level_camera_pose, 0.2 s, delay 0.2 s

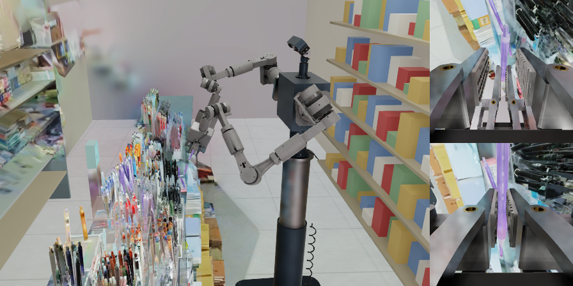R -102 708 1837, -37 93 4, -92 -38 11, 8. L -97 679 1751, -24 75 62, -93 -37 9, 26. Camera 912, 0 34 94, 100 0 0
R474677709463593504408462511008 L476670688476575562407463509026

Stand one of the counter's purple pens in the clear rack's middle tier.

R476672707462593503408462511000 L476670688476575562407463509027
